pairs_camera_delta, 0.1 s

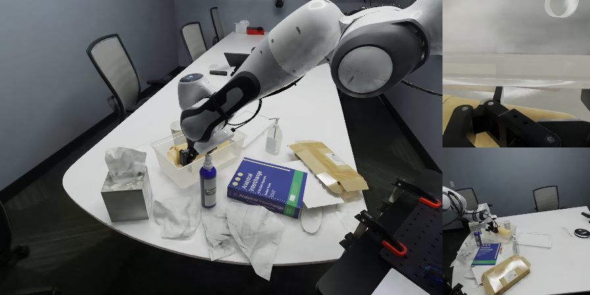R -78 67 903, 2 77 64, -75 44 -50, 88. Camera 614, 2 -82 -57

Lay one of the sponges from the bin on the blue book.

position x=-6 y=+11 z=+16 rotation rx=+0.3 ry=-0.5 rz=+1.1
